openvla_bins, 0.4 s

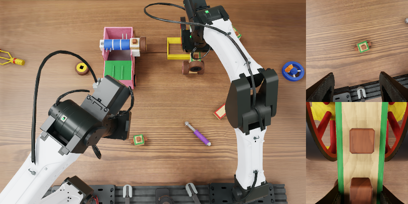R 146 -191 907, 3 8 100, 100 0 -3, 31. L -93 54 677, 15 6 99, 98 10 -15, 50. Camera 905, -1 -32 -95

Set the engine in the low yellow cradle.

113 137 125 128 128 128 0 128 128 128 128 128 128 139
